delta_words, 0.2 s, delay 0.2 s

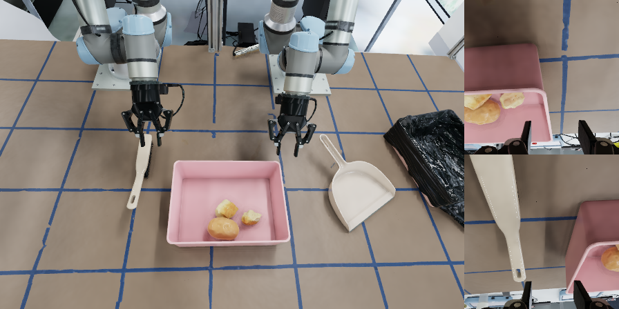R -194 626 394, 7 70 -71, 100 -7 3, 45. L 204 641 385, -4 73 -68, 100 0 -7, 50. Camera 792, 5 86 50, 100 -6 0

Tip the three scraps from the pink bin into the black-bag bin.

R right 0 open 1 L left 9 up 2 near 3 tipnear 2 ccw 5 tipleft 4 close 1
